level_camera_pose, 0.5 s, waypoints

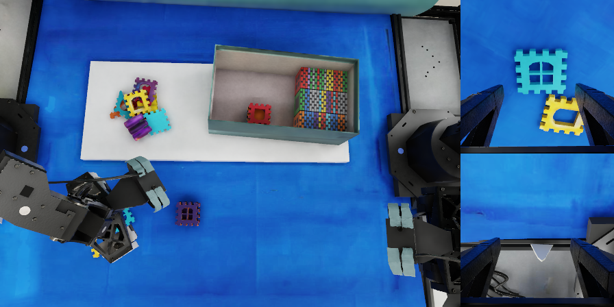R 354 530 -35, 2 100 0, 2 0 100, 58. L -188 614 -4, 0 100 1, 54 1 -84, 58. Camera 655, 6 98 20, 100 -6 0
R589632241502600500502500600058 L453654249500600501554501416058

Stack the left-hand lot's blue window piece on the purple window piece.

R589632241501600500502500600058 L453661249500600501555501416059
